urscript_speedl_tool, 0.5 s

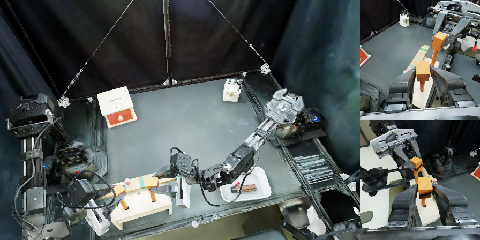R -84 626 249, -95 31 0, 1 2 100, 25. L -183 639 231, 68 40 62, 68 -1 -73, 26. Camera 905, -1 79 61, 100 1 0

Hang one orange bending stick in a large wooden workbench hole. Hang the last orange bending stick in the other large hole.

speedl(in_tool([-0.019, 0.000, 0.006, 0.01, -0.01, -0.02]), a=5) # right
rq_move(217) # right
speedl(in_tool([-0.016, 0.000, 0.005, 0.00, 0.00, 0.00]), a=5) # left
rq_move(214) # left
